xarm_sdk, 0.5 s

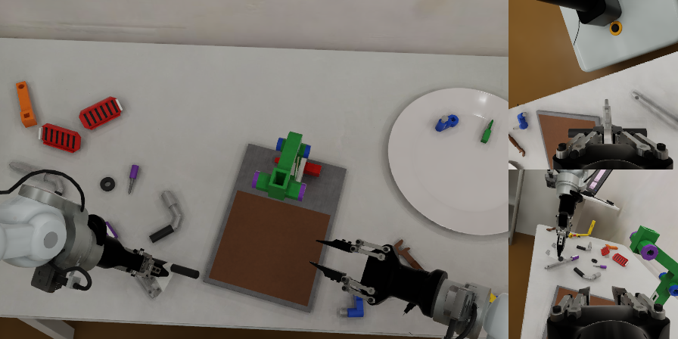R 401 -81 169, 35 88 -33, 90 -22 37, 35. L 373 177 79, 4 -51 -86, 29 83 -48, 12. Camera 113 -1 1092, 42 3 -91, 8 -100 0
right.set_servo_cartesian([400.7, -81.1, 168.8, 131.4, -60.5, 120.7])
right.set_gripper_position(334)
left.set_servo_cartesian([373.4, 176.8, 79.1, -150.5, 10.3, 166.6])
left.set_gripper_position(113)

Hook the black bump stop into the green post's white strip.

right.set_servo_cartesian([392.7, -18.4, 142.1, 120.6, -46.6, 143.2])
right.set_gripper_position(269)
left.set_servo_cartesian([374.1, 155.0, 76.3, -148.0, 9.9, 166.7])
left.set_gripper_position(0)
